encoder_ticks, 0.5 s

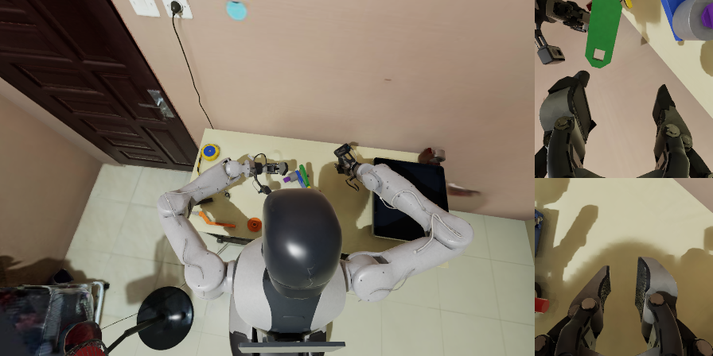R joints 39 -22 -52 -104 4 -3 21, 497 -280 125, 56 40 -73, 56 -83 -2, 24. L joints 10 -53 9 -79 132 24 29, 468 -15 140, 11 -95 -28, 36 30 -88, 57. Camera 26 56 1227, 34 1 -94, -1 -100 -1
2487,1794,1452,866,2098,2010,2291,24,2160,1445,2148,1152,3555,2318,2381,57

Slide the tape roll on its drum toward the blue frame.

2487,1794,1452,866,2098,2010,2291,24,2216,1548,2111,1086,3405,2218,2344,67
